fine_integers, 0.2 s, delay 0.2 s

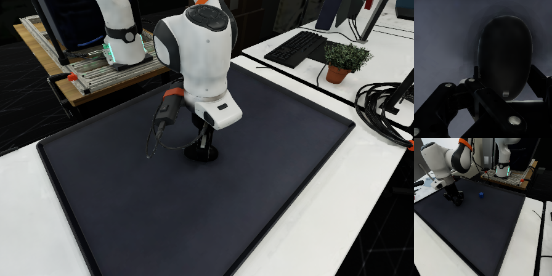R 637 -103 22, -3 0 -100, -64 77 2, 58. Camera 912 -364 469, -50 48 -72, 67 74 3
63677,-10259,2175,10550,-29319,-156,5813

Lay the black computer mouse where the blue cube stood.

64139,-10599,2166,10719,-29502,-49,1751
